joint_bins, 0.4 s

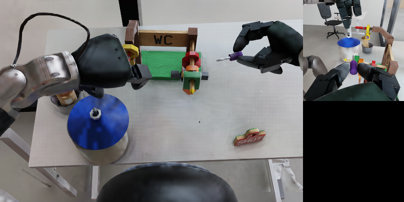R joints -67 -55 74 49 69 -9 35, 380 -144 202, -23 94 -25, 97 24 -1, 12, tips -13 77 129, -13 98 127, -50 44 61. L joints -67 70 -54 -3 15 -31 -14, 297 86 220, -5 -9 -99, 20 -98 7, 50, tips 31 55 123, 33 115 128, 53 42 46. Camera -8 5 766, 46 3 -89, 1 -100 -3

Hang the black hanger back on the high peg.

128 128 128 128 128 128 128 0 128 128 128 128 128 128 128 128 128 104 91 123 186 192 77 168 156 128 128 128 128 128 128 128 128 128
